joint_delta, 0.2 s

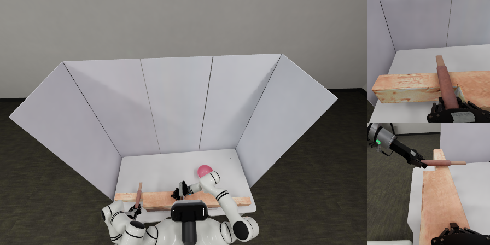R joints 99 110 128 -70 -76 48 -163, 281 94 157, 1 72 -70, 100 -2 0, 0. L joints -33 -83 -126 100 46 -102 194, 221 359 159, 79 -2 -62, -3 -100 0, 30. Camera -77 34 1421, 66 -4 -75, -5 -100 1

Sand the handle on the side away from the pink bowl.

R502501498499500494501500 L503518514480510513473470
